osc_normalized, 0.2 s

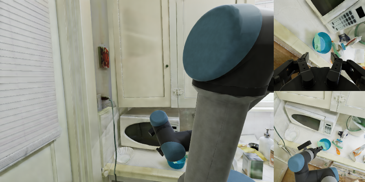R 349 -82 157, 29 -53 -80, -13 -85 52, 60. Camera -157 427 554, 85 -52 -9, -52 -85 -3

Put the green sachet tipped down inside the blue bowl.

done
